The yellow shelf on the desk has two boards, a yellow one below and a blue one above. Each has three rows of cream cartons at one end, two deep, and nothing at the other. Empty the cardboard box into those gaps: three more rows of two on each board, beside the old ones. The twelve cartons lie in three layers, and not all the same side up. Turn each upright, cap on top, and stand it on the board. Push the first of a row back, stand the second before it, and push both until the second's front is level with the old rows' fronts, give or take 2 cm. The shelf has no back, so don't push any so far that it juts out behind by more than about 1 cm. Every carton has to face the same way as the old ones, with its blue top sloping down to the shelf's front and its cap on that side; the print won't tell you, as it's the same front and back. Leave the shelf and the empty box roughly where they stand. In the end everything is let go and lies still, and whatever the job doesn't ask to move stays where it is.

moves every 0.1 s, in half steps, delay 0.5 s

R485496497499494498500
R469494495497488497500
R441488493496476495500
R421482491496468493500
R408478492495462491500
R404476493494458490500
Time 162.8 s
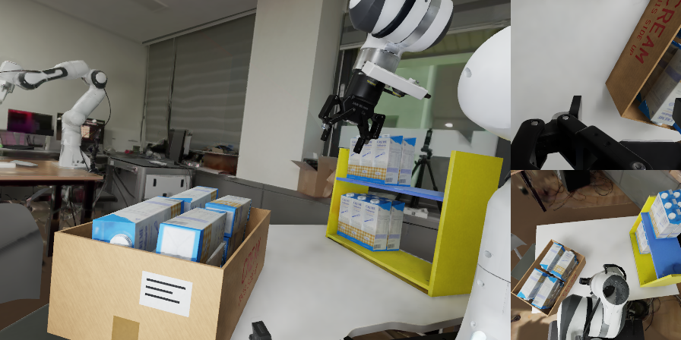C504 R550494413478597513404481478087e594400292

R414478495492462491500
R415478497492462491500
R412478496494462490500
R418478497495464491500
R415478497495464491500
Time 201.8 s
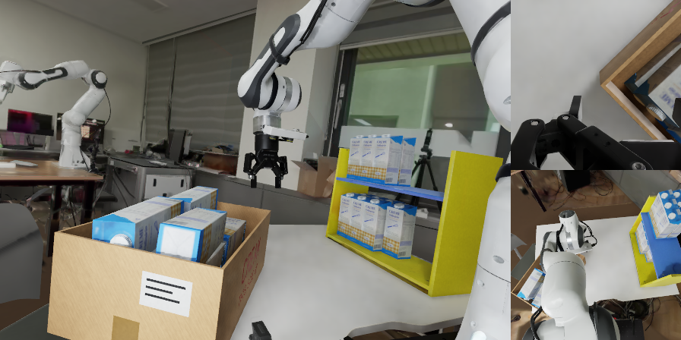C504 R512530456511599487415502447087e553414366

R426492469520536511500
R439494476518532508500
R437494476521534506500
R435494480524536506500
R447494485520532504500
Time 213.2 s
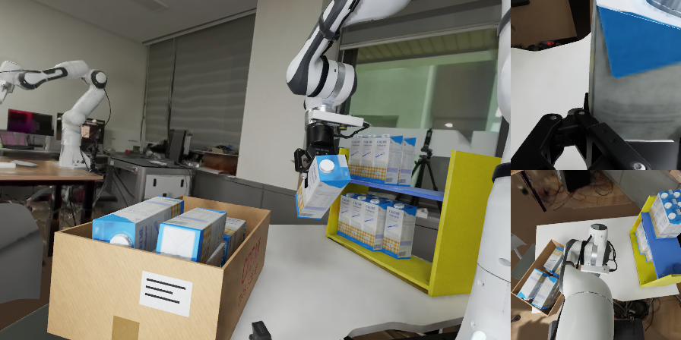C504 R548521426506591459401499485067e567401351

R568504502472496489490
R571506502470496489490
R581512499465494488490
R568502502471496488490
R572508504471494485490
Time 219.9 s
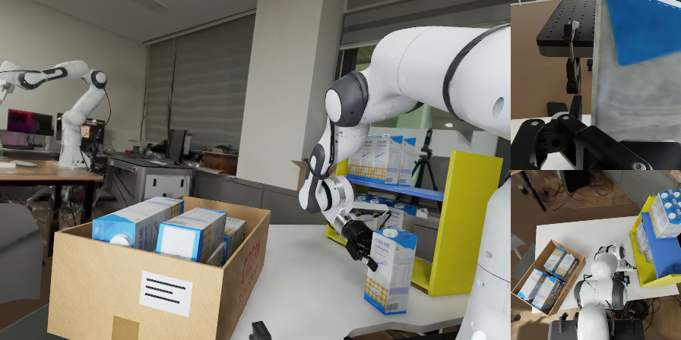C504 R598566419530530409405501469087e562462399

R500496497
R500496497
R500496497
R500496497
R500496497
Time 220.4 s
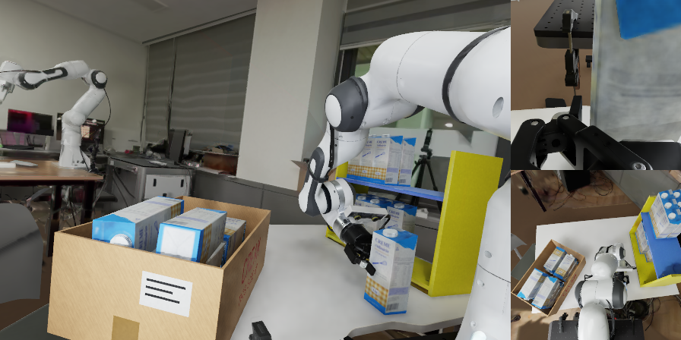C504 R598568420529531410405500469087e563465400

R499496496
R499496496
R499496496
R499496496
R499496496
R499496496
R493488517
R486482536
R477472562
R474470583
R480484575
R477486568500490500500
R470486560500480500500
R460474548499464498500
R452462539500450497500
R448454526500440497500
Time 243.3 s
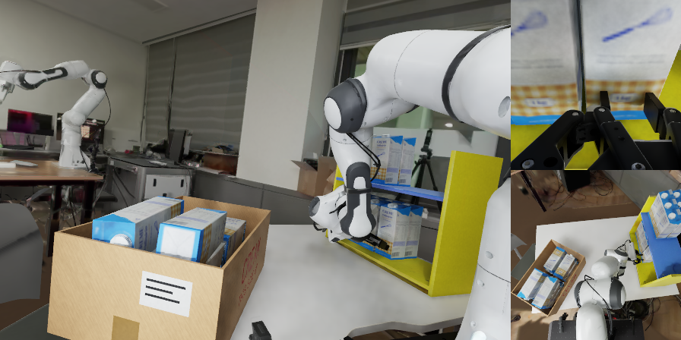C504 R631574501586538533536501407040e561463399

R441468448502504499500
R445466442500502503500
R445466436499498508500
R441464429498494513500
R449468438498494513500
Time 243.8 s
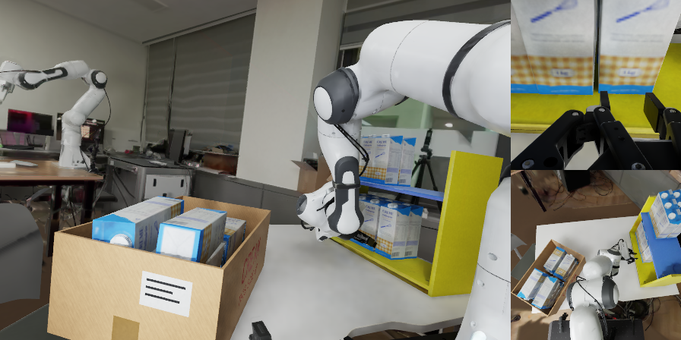C504 R617571499585538537540499408040e554459396

R448466437495492515540
R445466434494488518540
R440464430493486519540
R453468440495490515536
R454466437493490517526
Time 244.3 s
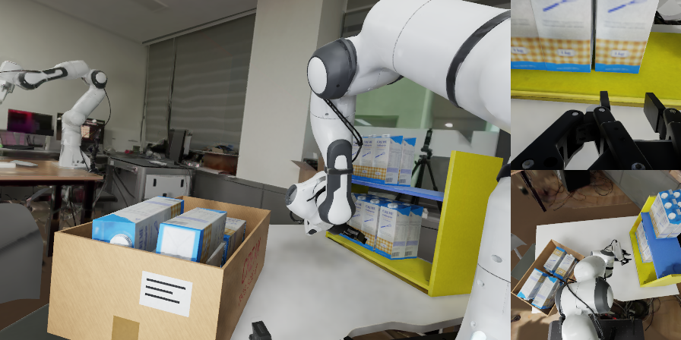C504 R604567491582543538543498410040e549448390

R449466435492488518517
R444466432489486518507
R456468443491488513500
R455466441489488512500
R450466440488486513500
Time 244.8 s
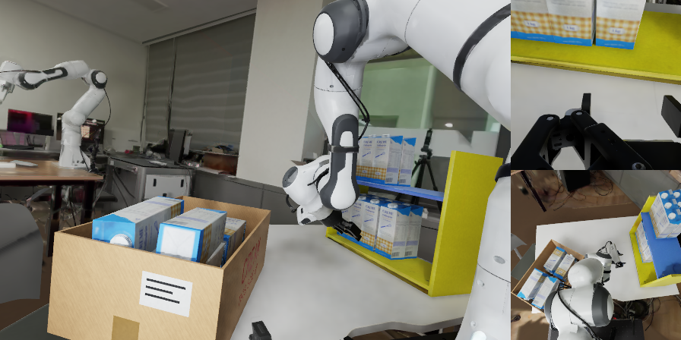C504 R592562481572555542551499414075e549434383

R444466435486484515500
R459470446489488512500
R457470444489488512500
R455470441488488513500
R447470435483486514500
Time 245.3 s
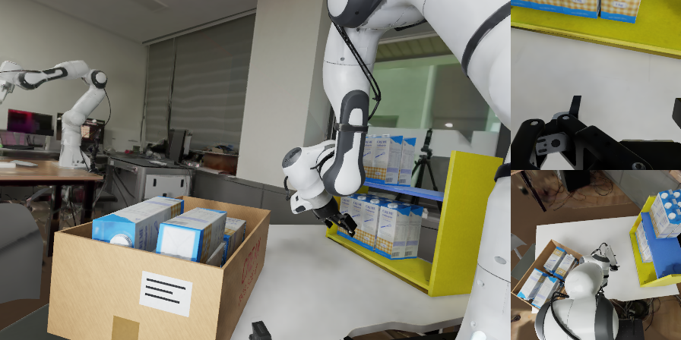C504 R580558472561566544558500418087e552422375

R460474445486490512500
R459474443485490513500
R456476440483490514500
R449476435481488514500
R463478448484492512500
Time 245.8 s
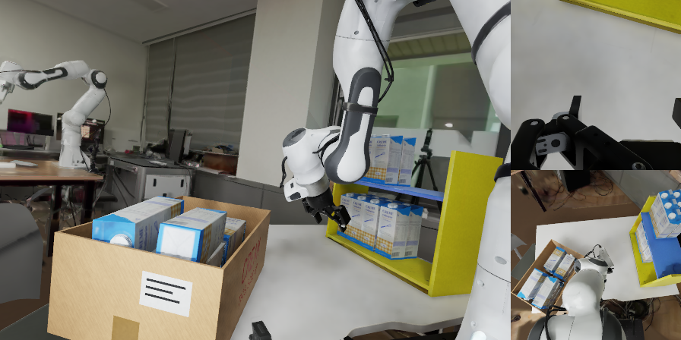C504 R568553462549575544566501425087e557413367

R461478446484492512500
R459478443482490513500
R452478438479488515500
R464482449482492513500
R463482448482490513500
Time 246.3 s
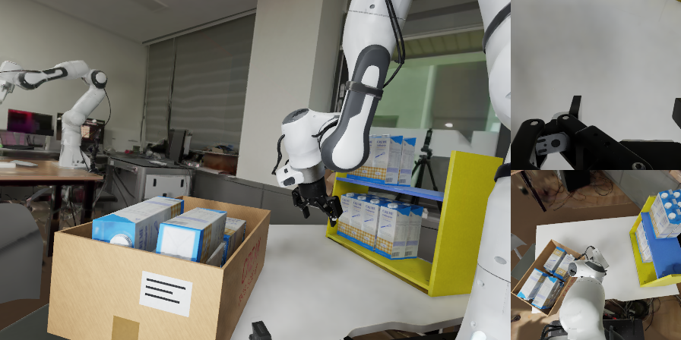C504 R556548452537583541574501432087e562406359

R459482443481490511500
R449482438479488513500
R461486449482492510500
R460486447481490509500
R460486445478490508500
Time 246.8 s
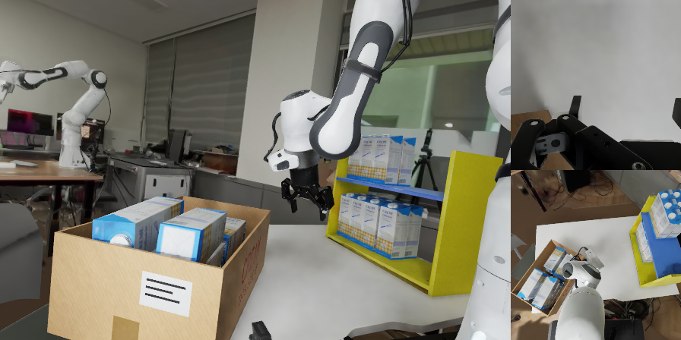C504 R545543443526590535579501439087e566401351

R452484438477488510500
R464486446480492507500
R463486445478492506500
R458486439476490505500
R448484431471488506500
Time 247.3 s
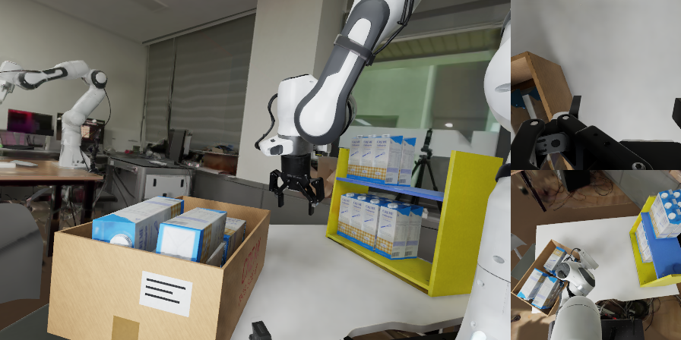C504 R533539433515595528585502447087e569398344

R455488441476490505500
R450486443476490505500
R446486441474490504500
R437484436470488505500
R443486446474490504500
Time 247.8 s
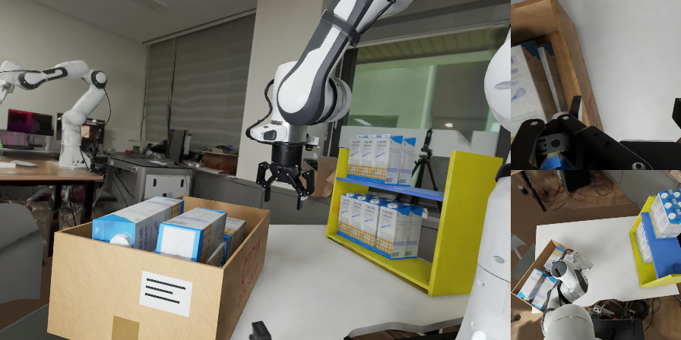C504 R522535424506598518589503455087e570397339

R439486447473490505500
R436486444471488504500
R429486437468486506500
R439490447473490505500
R436490447471490504500
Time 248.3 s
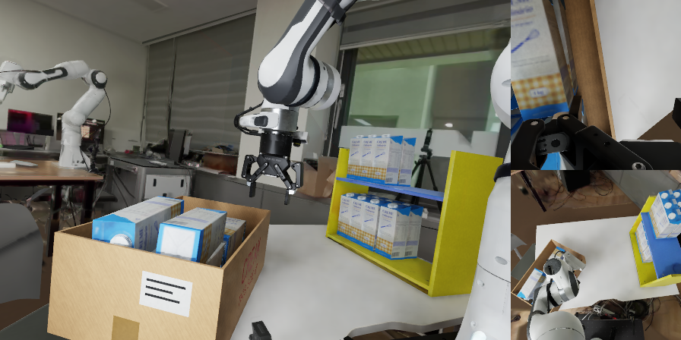C504 R512531413500600506593502464087e570396335

R433492444470488502500
R422492438466486503500
R430498450470488502500
R427502449470488502500
R424506446467488502500
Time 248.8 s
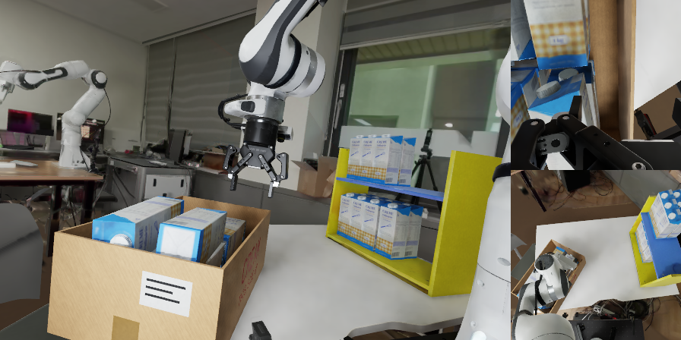C504 R501527403496600493596502472087e569396334

R420506445466488500500
R427508452469488501500
R444528466475492498500
R463546479479496497500
R476556484482500497500
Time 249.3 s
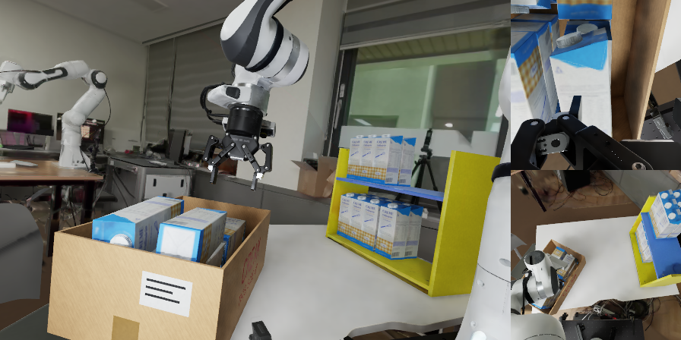C504 R491523393494598480598502482087e567396334

R481554487485500497500
R481548490487502498500
R479542494489502499500
R478538496492502499500
R476538497493502501500
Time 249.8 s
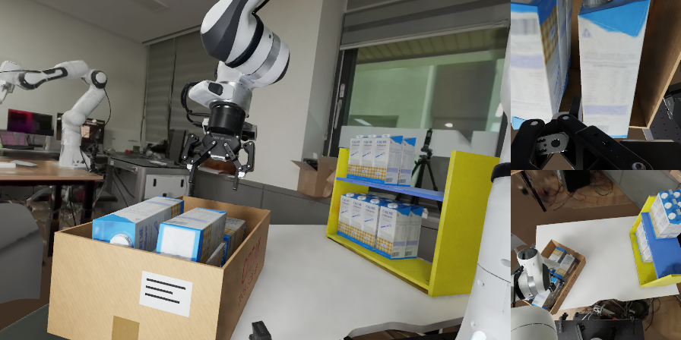C504 R482524386495595469599502489087e562398338

R476540497493504501500
R478540496493504501500
R480534496492504499500
R482528497492504499500
R482524497494504500500
